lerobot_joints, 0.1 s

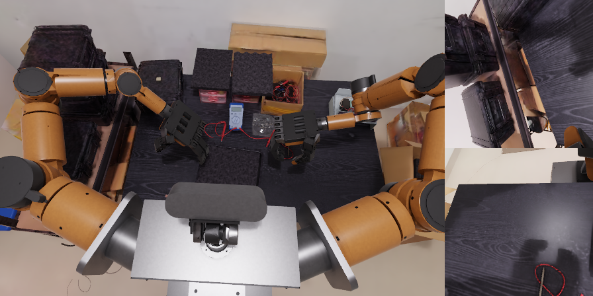R joints 16 53 99 87 -113 -66 35, 274 -242 240, -43 -17 -89, -52 -75 40, 39, tips -95 -76 147, -98 -117 150, -71 -132 150, -37 -90 44, -19 -109 36. L joints -12 49 20 -90 38 -41 -119, 305 212 234, -5 64 -76, 39 -69 -61, 151, tips -95 48 166, -181 206 117, -157 229 112, -37 91 42, -18 109 35. Camera -141 -19 1194, 42 3 -91, 5 -100 -1
{"right_j1.pos": 16.4, "right_j2.pos": 52.6, "right_j3.pos": 99.1, "right_j4.pos": 86.8, "right_j5.pos": -112.9, "right_j6.pos": -66.5, "right_j7.pos": 34.8, "right_grip.pos": 26, "right_thumb_x.pos": -94.5, "right_thumb_y.pos": -75.8, "right_thumb_z.pos": 147.0, "right_index_x.pos": -97.6, "right_index_y.pos": -116.7, "right_index_z.pos": 149.8, "right_middle_x.pos": -70.9, "right_middle_y.pos": -131.6, "right_middle_z.pos": 149.6, "right_ring_x.pos": -36.7, "right_ring_y.pos": -90.0, "right_ring_z.pos": 43.5, "right_little_x.pos": -18.6, "right_little_y.pos": -108.8, "right_little_z.pos": 35.8, "left_j1.pos": -12.2, "left_j2.pos": 48.9, "left_j3.pos": 19.7, "left_j4.pos": -90.1, "left_j5.pos": 38.3, "left_j6.pos": -41.5, "left_j7.pos": -119.0, "left_grip.pos": 100, "left_thumb_x.pos": -94.9, "left_thumb_y.pos": 47.5, "left_thumb_z.pos": 166.2, "left_index_x.pos": -181.1, "left_index_y.pos": 205.9, "left_index_z.pos": 117.0, "left_middle_x.pos": -157.3, "left_middle_y.pos": 229.2, "left_middle_z.pos": 112.1, "left_ring_x.pos": -37.2, "left_ring_y.pos": 90.6, "left_ring_z.pos": 41.5, "left_little_x.pos": -18.5, "left_little_y.pos": 109.1, "left_little_z.pos": 34.5}

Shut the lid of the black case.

{"right_j1.pos": 14.8, "right_j2.pos": 50.0, "right_j3.pos": 100.1, "right_j4.pos": 85.4, "right_j5.pos": -119.0, "right_j6.pos": -70.7, "right_j7.pos": 33.4, "right_grip.pos": 26, "right_thumb_x.pos": -94.2, "right_thumb_y.pos": -76.2, "right_thumb_z.pos": 146.6, "right_index_x.pos": -98.1, "right_index_y.pos": -117.3, "right_index_z.pos": 149.9, "right_middle_x.pos": -71.1, "right_middle_y.pos": -131.8, "right_middle_z.pos": 149.7, "right_ring_x.pos": -36.9, "right_ring_y.pos": -90.2, "right_ring_z.pos": 43.4, "right_little_x.pos": -18.4, "right_little_y.pos": -108.8, "right_little_z.pos": 36.4, "left_j1.pos": -12.2, "left_j2.pos": 48.9, "left_j3.pos": 19.7, "left_j4.pos": -90.1, "left_j5.pos": 38.3, "left_j6.pos": -41.5, "left_j7.pos": -119.0, "left_grip.pos": 99, "left_thumb_x.pos": -95.0, "left_thumb_y.pos": 48.0, "left_thumb_z.pos": 166.0, "left_index_x.pos": -181.1, "left_index_y.pos": 205.9, "left_index_z.pos": 117.1, "left_middle_x.pos": -157.3, "left_middle_y.pos": 229.2, "left_middle_z.pos": 112.1, "left_ring_x.pos": -37.2, "left_ring_y.pos": 90.7, "left_ring_z.pos": 42.1, "left_little_x.pos": -18.5, "left_little_y.pos": 109.1, "left_little_z.pos": 34.6}
